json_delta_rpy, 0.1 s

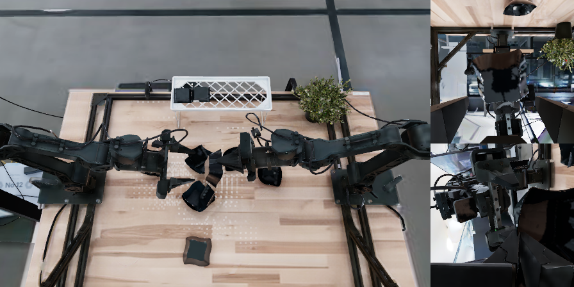R 0 -7 257, -1 98 -19, -12 -19 -97, 1. L -6 78 239, 1 -97 -25, 100 1 0, 79. Camera -303 10 1049, 41 0 -91, 0 -100 0

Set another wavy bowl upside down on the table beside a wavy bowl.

{"right": {"grip": 0.00}, "left": {"position": {"x": 0.1, "y": -6.1, "z": -0.9}, "rotation": {"roll": -0.1, "pitch": 0.1, "yaw": 0.2}, "grip": 1.00}}
